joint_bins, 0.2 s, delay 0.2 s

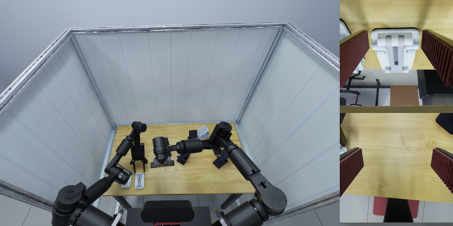R joints 1 90 31 -84 65 108 94, 323 40 193, 30 3 -95, 9 -100 0, 78. L joints 25 102 -96 -49 -31 133 -48, 352 220 32, -59 -2 -81, 3 -100 0, 61. Camera -126 -11 1244, 65 0 -76, -2 -100 -1

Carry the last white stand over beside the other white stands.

128 128 128 128 128 128 128 238 120 123 133 137 120 127 127 186
